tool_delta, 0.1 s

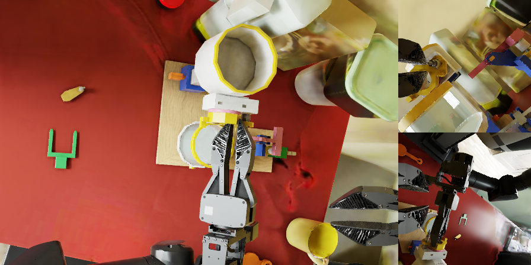R 427 524 -114, -68 73 -6, -19 -10 98, 23. L 321 651 20, 9 -2 100, -71 70 8, 10. Camera 868, 37 93 1, 93 -37 0

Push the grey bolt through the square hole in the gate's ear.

R500500500500500500501 L500500500500500499516
